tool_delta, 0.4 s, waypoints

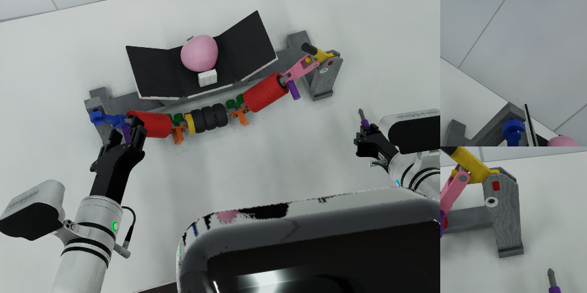R 254 863 371, -16 69 71, 98 5 18, 11. L -139 751 319, 11 35 93, 76 -63 15, 41. Camera 922, 0 93 37, 100 0 0

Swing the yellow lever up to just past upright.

R551458489522506505489 L493551491489485518500
